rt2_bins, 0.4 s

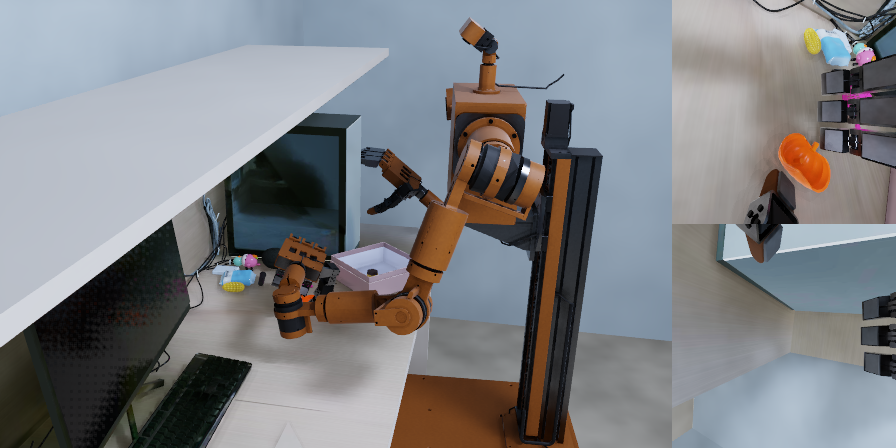R 332 -435 150, 57 0 -82, -51 78 -35, 114, tips -129 -30 147, -226 -162 111, -203 -195 108, -176 -221 95. L 447 103 30, 22 14 -97, 74 -66 7, 62, tips -131 57 132, -155 127 128, -130 153 128, -105 178 116. Camera 139 1766 867, 12 -93 -34, -99 -13 0

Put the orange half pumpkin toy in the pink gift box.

0 128 128 128 128 128 128 0 128 128 128 128 128 128 128 128 128 128 128 128 128 127 127 128 128 128 177 129 130 127 142 115 126 146 110 125 145 110 126
